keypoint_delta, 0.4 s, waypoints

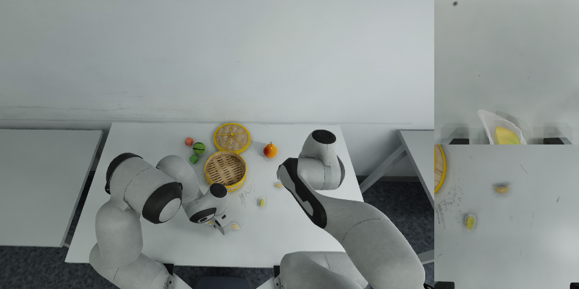R 309 889 428, 1 100 -4, 100 -1 -2, 78. L -49 1169 364, -13 99 -11, 66 0 -75, 51. Camera 1185, -2 83 56, 100 2 0

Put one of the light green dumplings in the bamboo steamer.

R500500500496500500505500500 L499500499490500509508500488
